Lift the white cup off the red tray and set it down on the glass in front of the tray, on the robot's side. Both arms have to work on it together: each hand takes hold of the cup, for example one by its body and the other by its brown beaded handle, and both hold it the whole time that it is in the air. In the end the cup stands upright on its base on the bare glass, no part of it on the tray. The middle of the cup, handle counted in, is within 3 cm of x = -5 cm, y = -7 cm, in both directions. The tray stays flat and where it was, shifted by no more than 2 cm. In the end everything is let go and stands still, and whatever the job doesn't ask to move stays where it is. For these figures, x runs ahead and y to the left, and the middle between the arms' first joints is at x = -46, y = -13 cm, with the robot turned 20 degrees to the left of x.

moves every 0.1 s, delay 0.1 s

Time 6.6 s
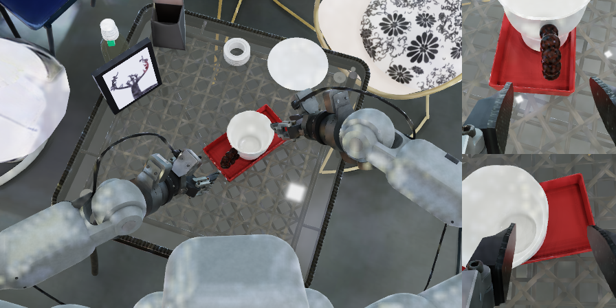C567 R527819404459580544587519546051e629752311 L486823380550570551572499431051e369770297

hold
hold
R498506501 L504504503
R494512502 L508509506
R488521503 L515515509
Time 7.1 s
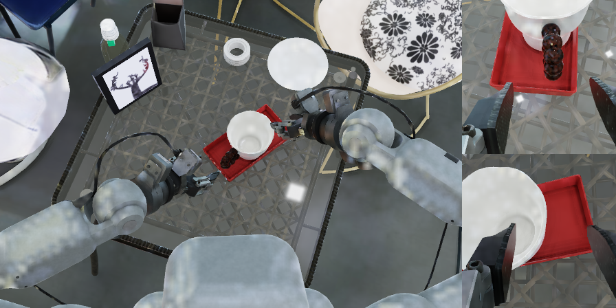C567 R527820404459580544587519546051e628752312 L487824380550570551572499431051e370770299

R487524505e491499517 L515518511e510502523
R491520504e493494515 L512515508e506494522
R495515506 L507513508
R494512507 L508511507
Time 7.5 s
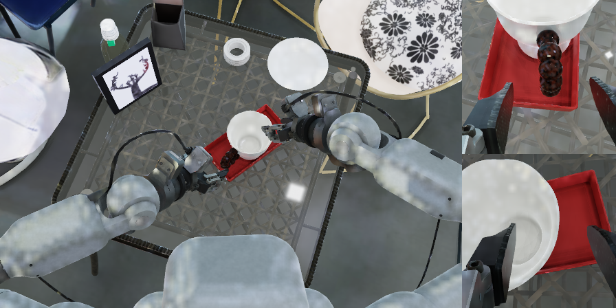C567 R523828406459580544587519546051e625752317 L492830384550570551572499431051e373772306

R494512506 L508510506
R495511504e495494510 L506508505e503491515
R496509503e496491510 L505507504e502486516
R498505502 L502505504
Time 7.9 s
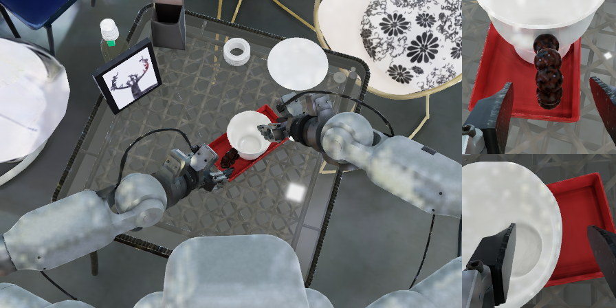C567 R521832408459580544587519546051e623752320 L495833386550570551573498431051e375772310

R498505503 L503505503
R496506503 L505505503
R496507503e495493509 L505505504e504492512
R497506501e496490508 L504504503e502488512
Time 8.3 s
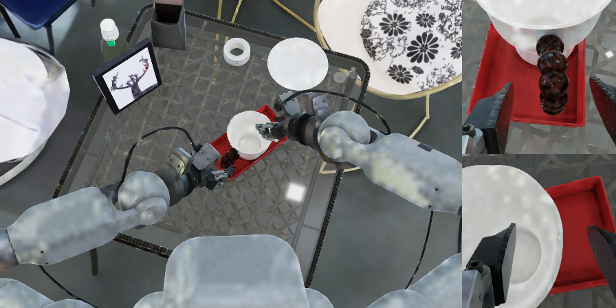C567 R519834410459580544587519546051e622750323 L496835388550570551573498431051e376769313

R500502501499500500460 L501502502500501501460
R499500500499500500460 L501501499500501500460
R499500500500499500460 L501500499500500500460
R499500500500499500478 L500500499500500500479
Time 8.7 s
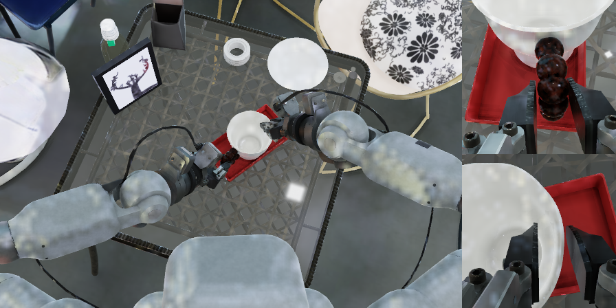C567 R519834410459580543587520546015e621748324 L496835388550570551572498431020e376767315

R500501500500500500492 L500500499500500500482
R500500499500500500494 L501500499500500500482
R500500499500500500494 L501500500500500500482
R500500500500500500494
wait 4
R499495500 L500495500
R499490500 L500491500
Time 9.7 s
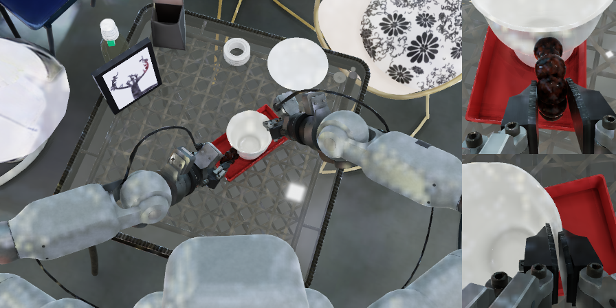C567 R520834410459580543587519546007e622748324 L496835388550570551572498431019e376767316

R499484500 L500484500
R499478502 L499479502e497483505
R500475500e503483498 L501475500e497480506
R501473497e504481496 L502474498
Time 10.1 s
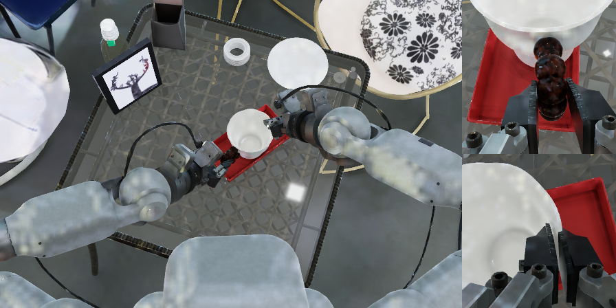C567 R520828409459581543587520546007e623746322 L497829387550571550572498431019e376764316

R506480487 L507480488
R509487478 L510487479
R513496470 L514495471e503496507
R515500467 L516500468e505498509
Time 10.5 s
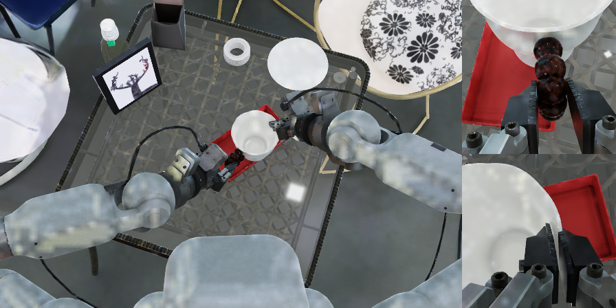C567 R523823403459580543587520546007e626742318 L500824381550570551573498431019e376762318

R509501478 L510501479
R508505478 L509504479
R511507475e509495479 L511507476
R509508477e507494483 L510507478e506502507
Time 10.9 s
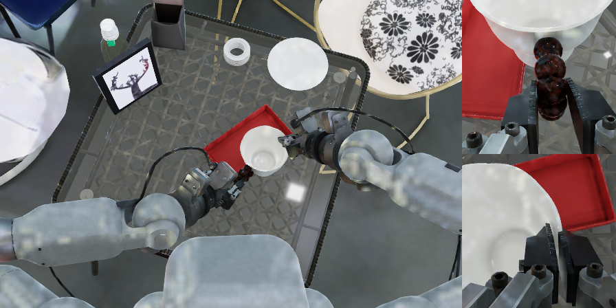C567 R528824394459580544587519546007e631741309 L505825372550570551572499431019e378763320

R507508483 L508508484e506501507
R506508486 L506508487
R505510486 L506509487
R503511491 L504510491
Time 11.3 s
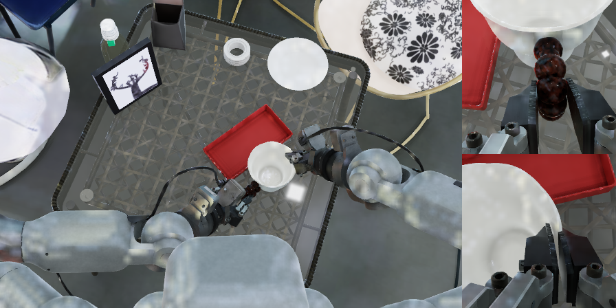C567 R531828386459580543587519546007e633740302 L508830364550570551572498431019e381766323

R502511495 L502510496
R501510496 L501510497
R501507498 L501507498
R500507499 L501506500
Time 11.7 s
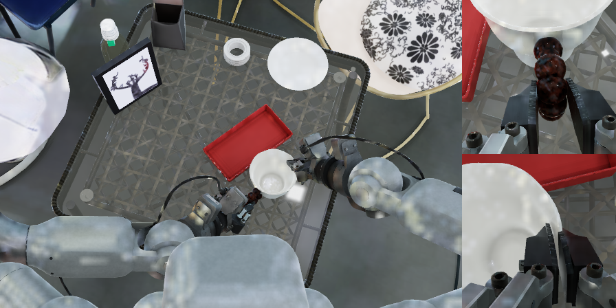C567 R532832384459580543587519546007e634741301 L509833363550570551572498431019e382768323

R500507500 L500507501
R499505500 L500505501
R499505500 L500504501e501497503
R499505501 L500505502e501497503
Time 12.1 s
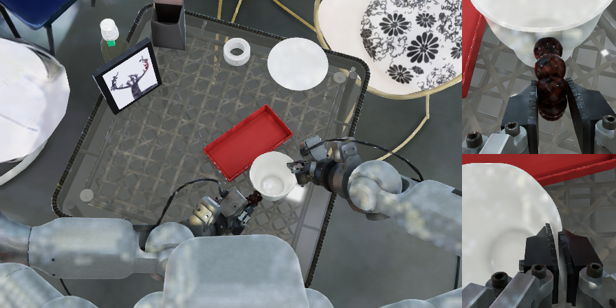C567 R532835384459580543587519546007e634741302 L509836362550570551572498431019e382768323

R499504501 L499503502
hold
hold
hold
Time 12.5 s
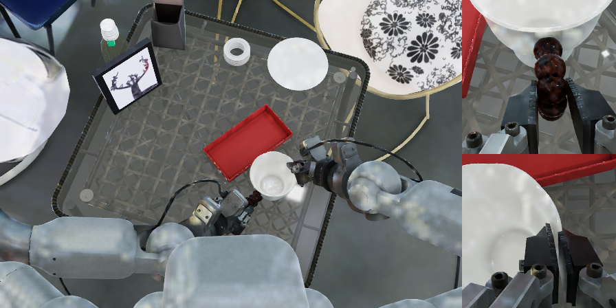C567 R532835385459580544587519546007e633742302 L509836363550570551572499431019e382768323

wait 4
R500501499499500500540 L500501500500500500532
R500501499499500500540 L500501500500500500532
R500500500500500500537 L500500501500500500527
R500500501500500500518 L500499501500500500510
R500500501500500500507
